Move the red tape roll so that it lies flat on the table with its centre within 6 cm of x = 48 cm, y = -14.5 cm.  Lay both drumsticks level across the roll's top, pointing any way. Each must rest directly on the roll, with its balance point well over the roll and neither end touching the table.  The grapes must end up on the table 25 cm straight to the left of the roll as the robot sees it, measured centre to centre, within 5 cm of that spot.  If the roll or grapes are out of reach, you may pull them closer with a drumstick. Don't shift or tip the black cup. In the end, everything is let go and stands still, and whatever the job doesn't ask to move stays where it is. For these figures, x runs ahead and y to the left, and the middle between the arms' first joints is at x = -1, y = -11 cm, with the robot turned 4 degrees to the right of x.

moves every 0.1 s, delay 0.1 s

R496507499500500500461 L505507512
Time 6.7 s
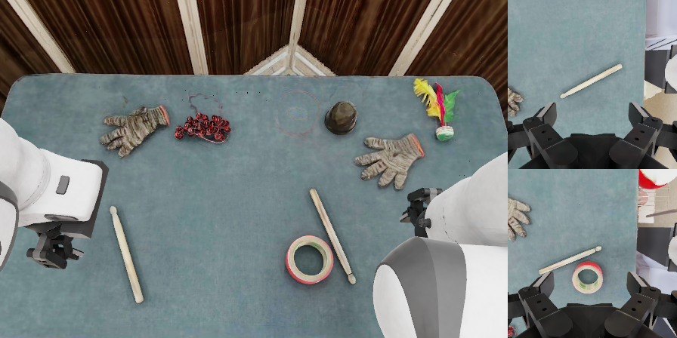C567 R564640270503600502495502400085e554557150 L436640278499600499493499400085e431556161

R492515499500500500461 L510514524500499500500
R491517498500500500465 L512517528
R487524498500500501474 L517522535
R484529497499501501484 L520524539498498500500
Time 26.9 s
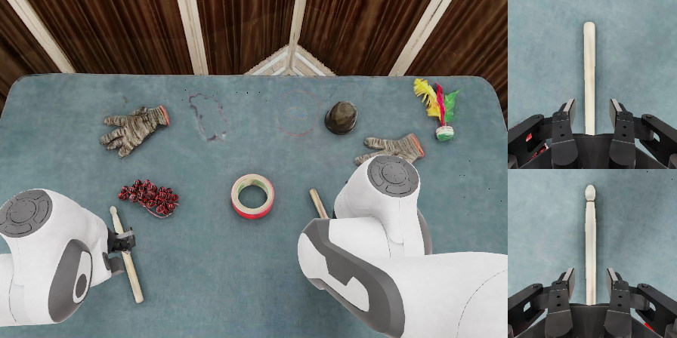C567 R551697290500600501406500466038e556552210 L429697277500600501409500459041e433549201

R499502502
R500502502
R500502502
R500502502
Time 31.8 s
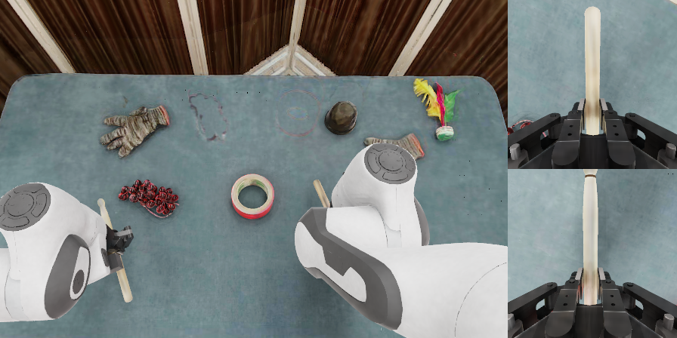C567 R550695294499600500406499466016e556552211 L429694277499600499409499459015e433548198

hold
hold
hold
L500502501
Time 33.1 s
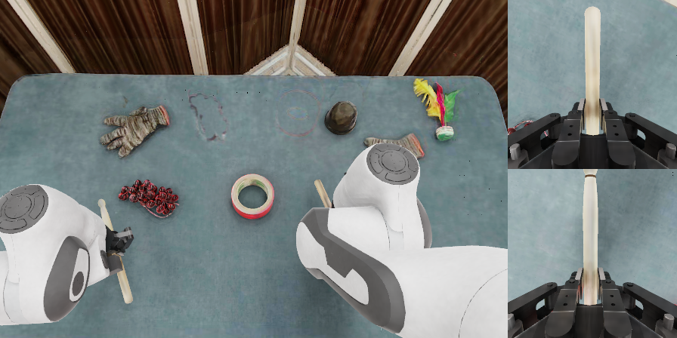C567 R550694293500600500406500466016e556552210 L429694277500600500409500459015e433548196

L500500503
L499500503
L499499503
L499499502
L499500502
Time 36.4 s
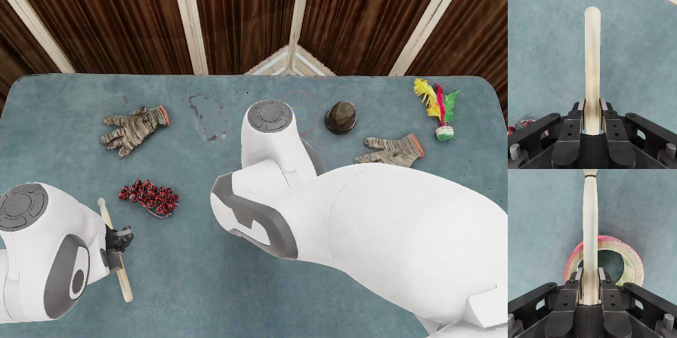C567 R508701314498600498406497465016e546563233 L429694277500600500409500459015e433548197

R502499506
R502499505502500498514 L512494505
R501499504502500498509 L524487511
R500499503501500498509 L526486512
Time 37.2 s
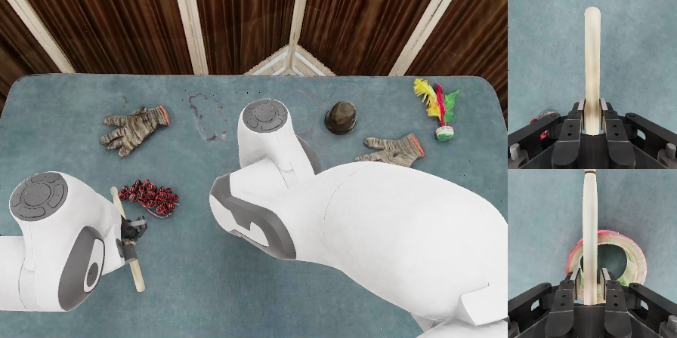C567 R508700316500600501406500465025e545564233 L438690283500600503408501462015e434548197

R502482499 L548493518496499500490
R501475498 L546496517496499500490
R507464492 L547499518496499500490
R512454485 L548500518496498500490
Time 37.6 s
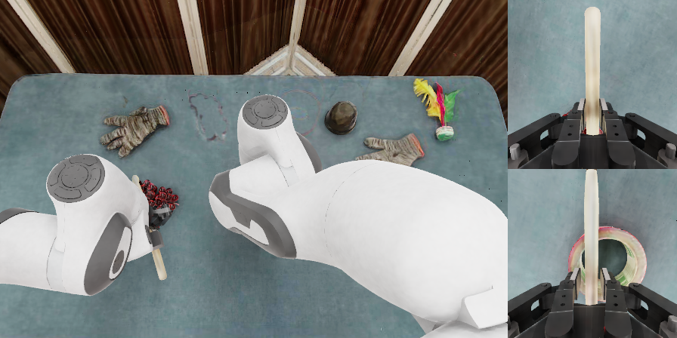C567 R508698318500600501406500466025e545563232 L449688289500600504407501464015e436549201

R515451481 L546501517496498500490
R522452473498500501540 L545501517496498500490
R529457465498499502540 L544501517496499501490
R534462459498498502540 L543500517496499501490
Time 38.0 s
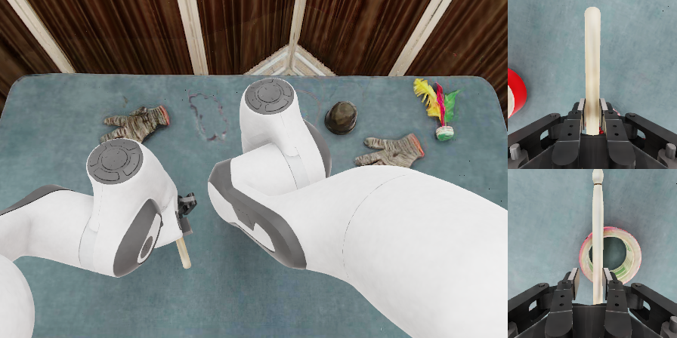C567 R511686317501600502406502467033e547558225 L461688295501600503407502464015e438549208

R529472462498498501540 L533500513496499502490
R529473460498498501539 L533500513497499502490
R529472459498498502530 L533500514497499502490
R532469458498498502521 L537500516497499502490
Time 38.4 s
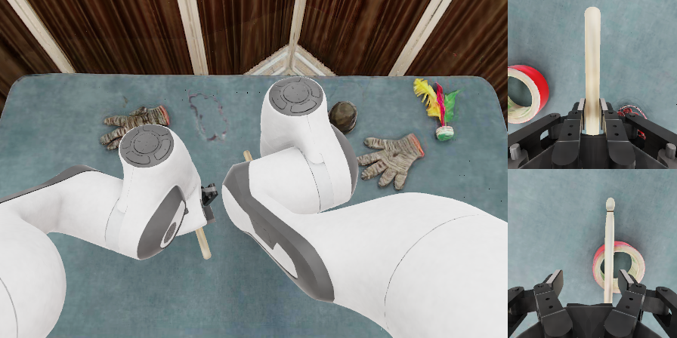C567 R519678311501600502406502467069e550553214 L471688300502600503406503465015e440551214

R527473463498498502511 L531500512497499503490
R528472462 L533500513497499503490
R528472460 L535501514497499503490
R531470458 L539501516497499503490
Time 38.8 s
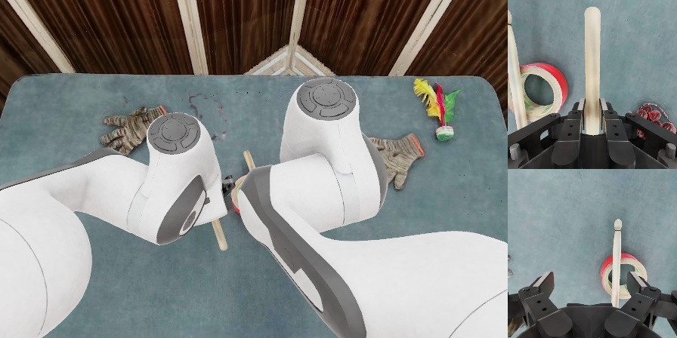C567 R526672305501600502406502466085e552550205 L479688304502600502406503465015e441552219

R526476463 L532501513498499503490
R526475462 L532505513498499503490
R527474461 L531509513498499503490
R529472458 L534512514497500503490
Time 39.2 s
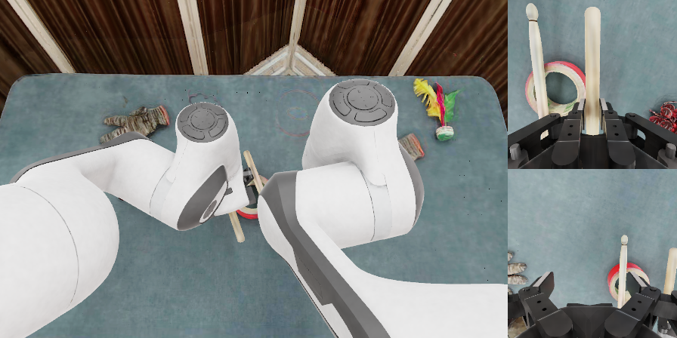C567 R534664299501600501406502466085e554549194 L488689308502600502406503466015e443554225

R524477463 L528510511497499503490
R524477462 L521515508497499503490
R524477462499498502500 L514518505498499503490
R525477461499498502500 L509519503498499503490
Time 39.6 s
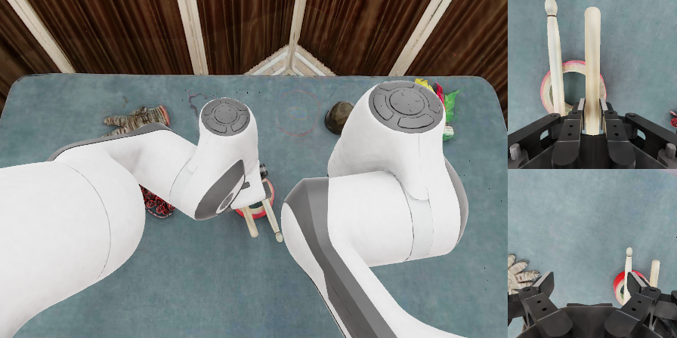C567 R542656292502600501406502467085e556549182 L496693312502600501406503467015e446558233

R523479464499498502500 L508518502499498503490
R520483466 L507513503
R516487469499498502500 L507509503
R514490472499498502500 L506505503
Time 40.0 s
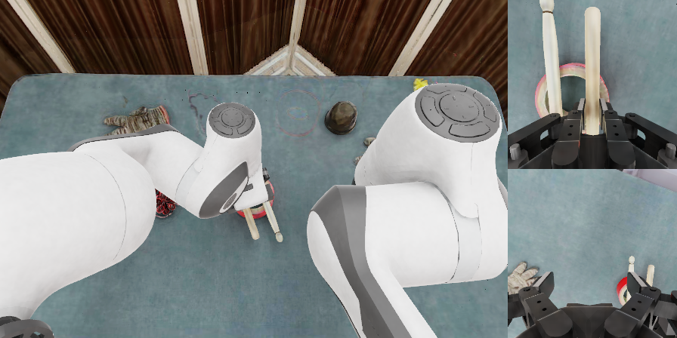C567 R549649287501600501406501467085e557550172 L496698312501600499406501467015e447561237

R512493475499498501500 L506503503
R510495477499497501500 L506502503
R509496478498497501500 L506502503
R509497479498497501500 L505502503
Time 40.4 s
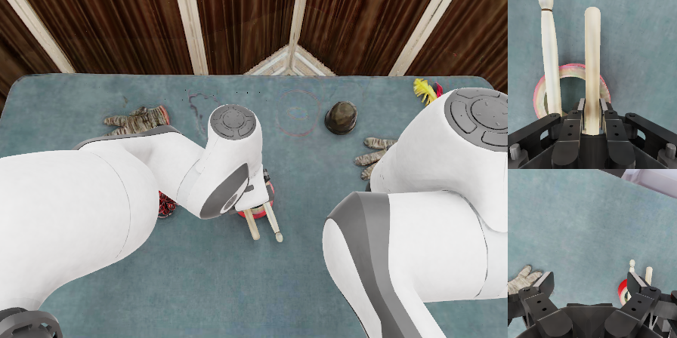C567 R552646284500600502405501468085e557551167 L497700312501600499406501467015e447561238

R509497480498497501500 L505502503
R509497480 L505502503
R507499481 L505501503
R506500483 L506500503
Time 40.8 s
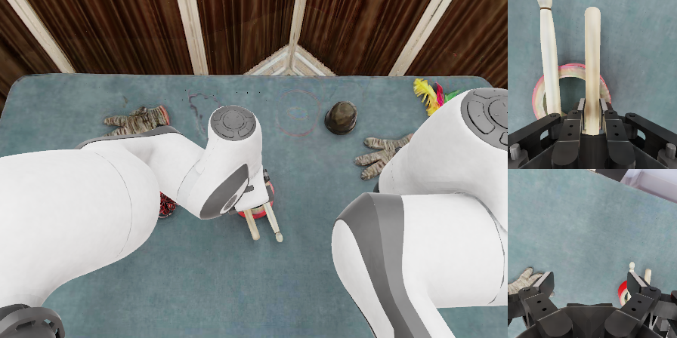C567 R553644282500600501405500467085e558551165 L496700312501600499406501467015e447562238

R504502484 L506500503
R504503485 L506499503
R504503485 L505500502
R504503485 L503500501
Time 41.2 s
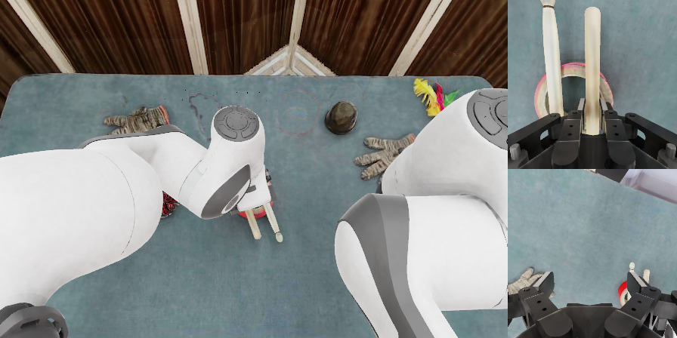C567 R554644282500600501405500467085e558552164 L497701312500600500406500466015e448562239

R503502487
R501501491
R499500495 L498500500
R497500498
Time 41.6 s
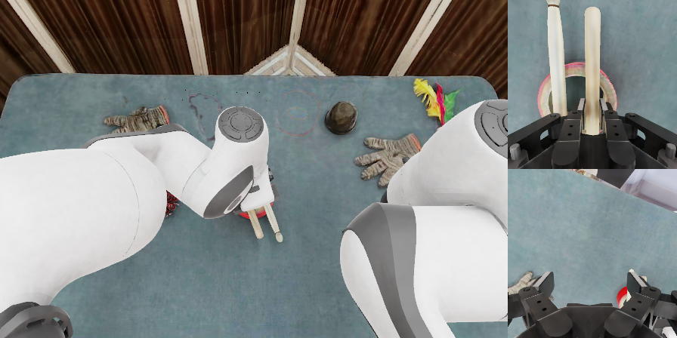C567 R555645278500600500406500465085e557552162 L498701313500600500406500465015e448562239

R497500500
R497500502
R498500502
R498500502
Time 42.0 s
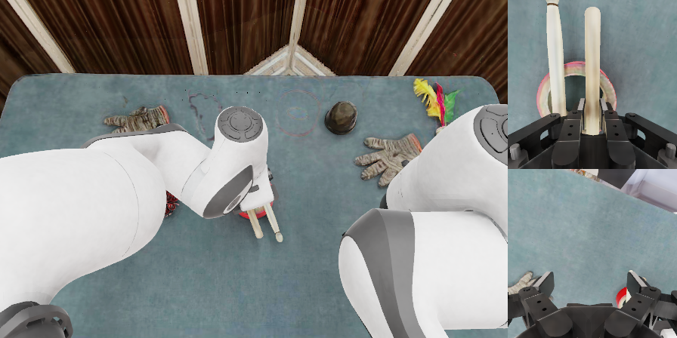C567 R555644277500600500407500464085e557553161 L498701313500600500406500465015e448562239

R499500502
R499500502
R499500502
R500500502
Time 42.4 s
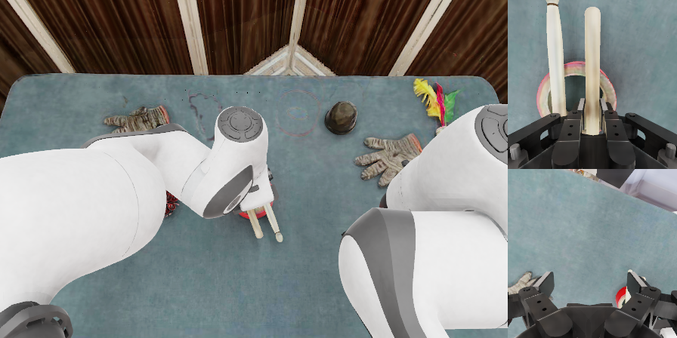C567 R555644277500600500406500465085e557553161 L498701313500600500406500465015e448562239

R500500502 L500499499500501500514
R500500502 L500499499500501500510
R500500502 L500499499500500500510
R500500502
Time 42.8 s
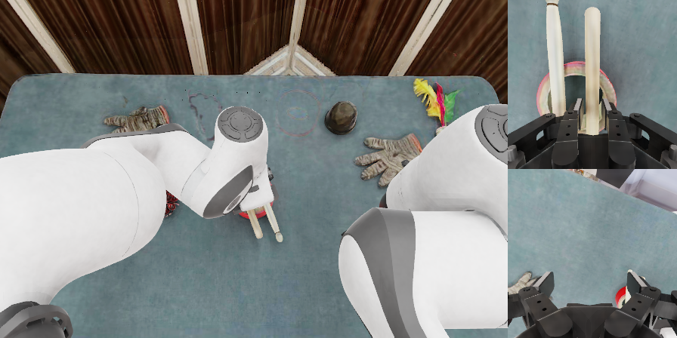C567 R555644277500600500406500465085e557553161 L498701313500600500406500465024e448562239

R500500502 L500486499
R500500502 L500474499
L492456495
L483441490
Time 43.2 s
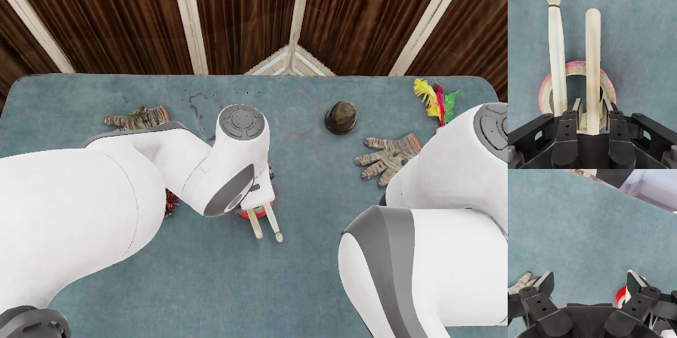C567 R555645278500600500406499465085e557553161 L498698313499600500406499466026e448561237

L466437480500500499540
L452439470500500498540
L442444461500500498540
L437448457500500498540
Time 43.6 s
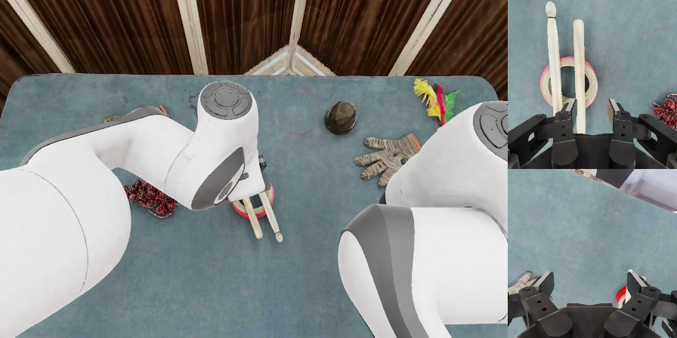C567 R555645278500600500406499465085e557552162 L493684312498600500406499465037e444555227

L437450455500500499539
L438450456501501498531
L439450456501501498522
L441451457501500497514
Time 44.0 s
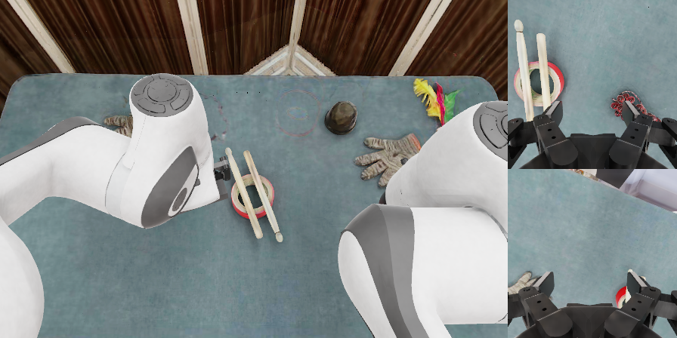C567 R555645278500600500406499465085e557552162 L473667301497600499406497465075e438549203

L442451457502500497506
L444452457502500497500
L449456460502501496500
L453460463502501496500
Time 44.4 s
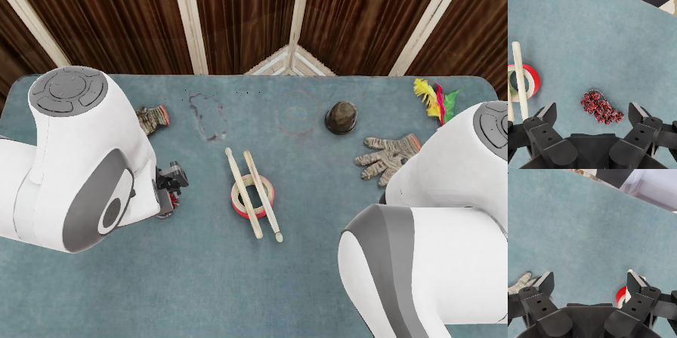C567 R555645278500600500406499465085e557552162 L457654293497600498406496465084e434549184

L469475473502501497500
L483488481502501498500
L494499488
L498504492
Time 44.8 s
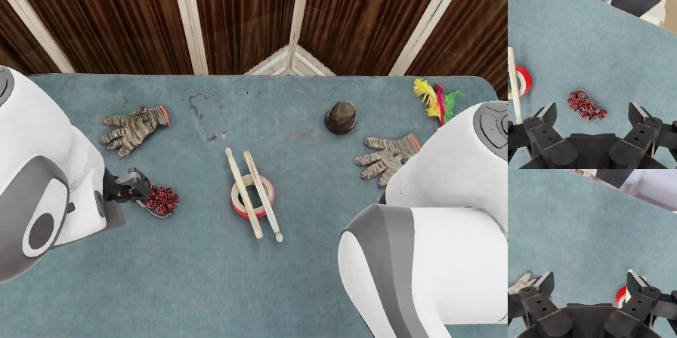C567 R555645278500600500406499465085e557552162 L446644285499600499407499464084e432553169

L499504494
L499503496
L500502497
hold
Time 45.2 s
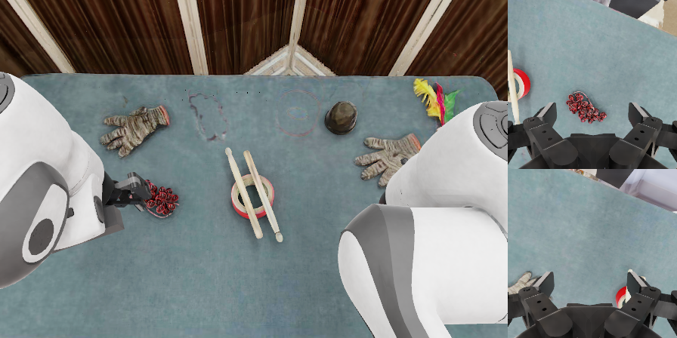C567 R555645278500600500406499465085e557552162 L445645284499600499406498465084e432553168

hold
hold
hold
L501500502
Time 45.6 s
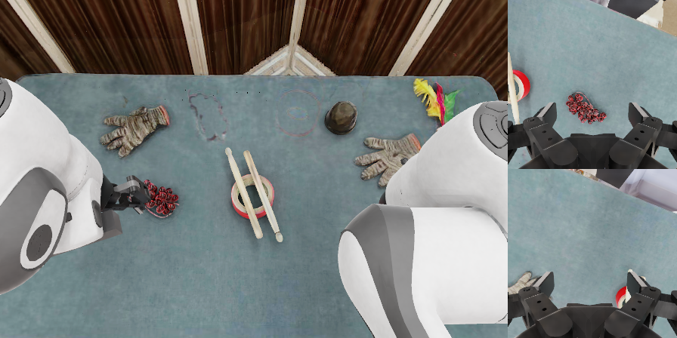C567 R555645278500600500406499465085e557552162 L445645283499600499406498466084e432554167

L501501502
L501501502
hold
hold
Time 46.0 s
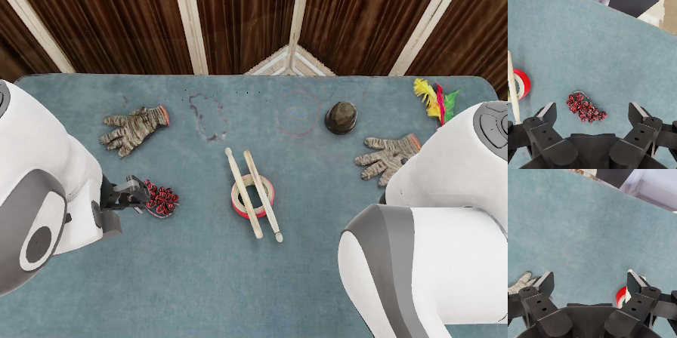C567 R555645278500600500406499465085e557552162 L445644283499600500406499466084e432554167

hold
hold
hold
hold
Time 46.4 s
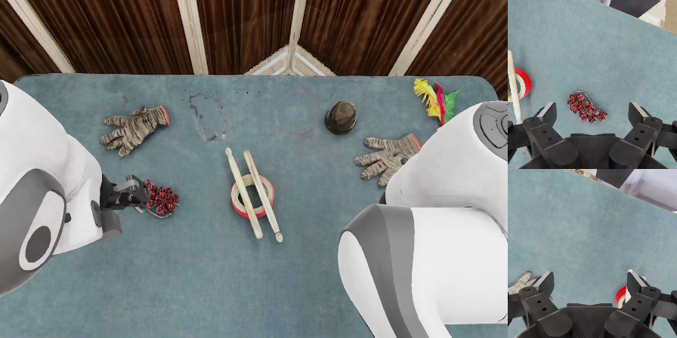C567 R555645278500600500406499465085e557552162 L445644283499600500406500465084e432554167

hold
hold
hold
hold
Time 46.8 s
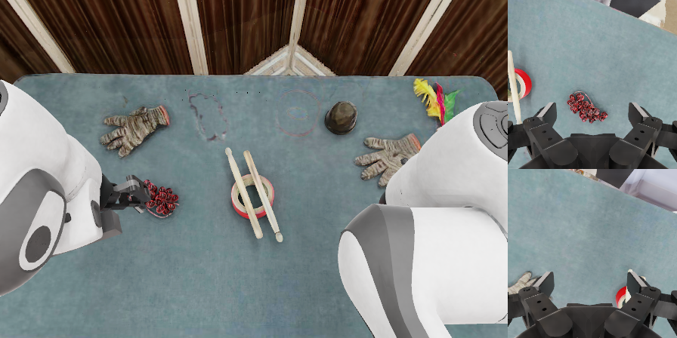C567 R555645278500600500406499465085e557552162 L445644283500600500406500465084e432554167

hold
hold
hold
hold
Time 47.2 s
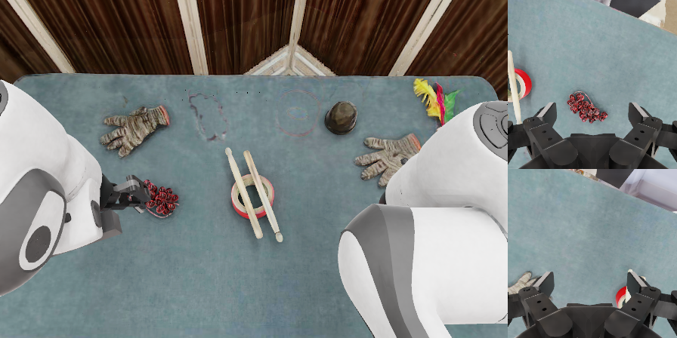C567 R555645278500600500406499465085e557552162 L445645283500600500406500465084e432554167

done
